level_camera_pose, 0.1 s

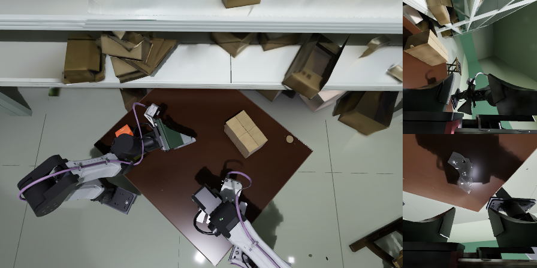R 53 927 -20, 5 99 12, 95 -1 -31, 87. L -42 807 231, 93 -17 32, -9 -96 -25, 87. Camera 1039, 0 96 29, 100 0 0
R513732245505599512595499469087 L489702308593483532491404475087

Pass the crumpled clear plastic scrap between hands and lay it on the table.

done
